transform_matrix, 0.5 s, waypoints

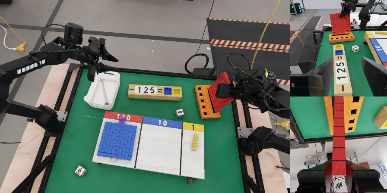R 215 -324 160, 65 24 -72, -14 97 20, 14. L 230 178 244, -3 -95 -31, -100 3 0, 39. Camera -198 21 824, 45 3 -89, 9 -100 2
right matrix: -0.750 -0.135 0.647 0.215 0.028 0.971 0.236 -0.324 -0.661 0.196 -0.725 0.160; gripper: 0.014
left matrix: -0.009 -0.999 -0.032 0.230 -0.311 0.033 -0.950 0.178 0.950 0.001 -0.311 0.244; gripper: 0.039

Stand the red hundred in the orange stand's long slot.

right matrix: -0.749 -0.138 0.648 0.217 0.024 0.972 0.235 -0.327 -0.662 0.192 -0.725 0.147; gripper: 0.000
left matrix: -0.008 -0.999 -0.033 0.230 -0.311 0.034 -0.950 0.178 0.950 0.003 -0.311 0.244; gripper: 0.040
